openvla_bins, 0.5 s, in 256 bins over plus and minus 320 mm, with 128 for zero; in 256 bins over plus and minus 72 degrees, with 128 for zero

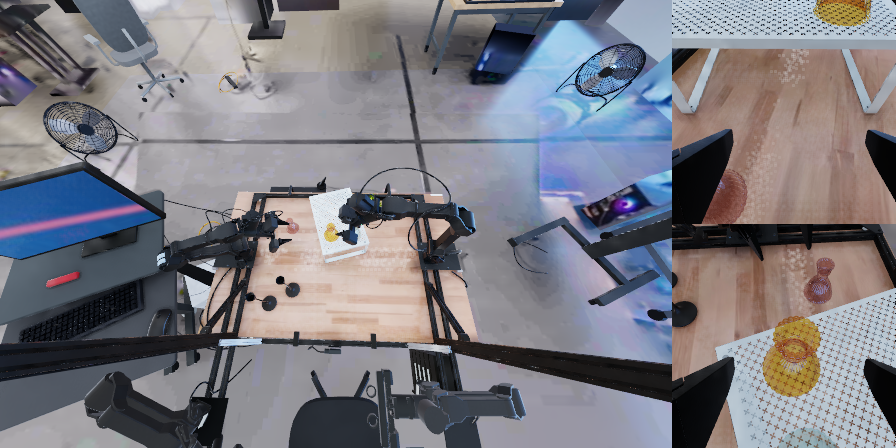R 14 5 846, -70 24 68, 12 -89 44, 79. L -222 37 953, 84 5 54, 24 86 -45, 80. Camera 1010, -2 -45 -89

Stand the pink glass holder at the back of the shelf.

128 128 128 128 128 128 255 124 123 129 127 123 123 255
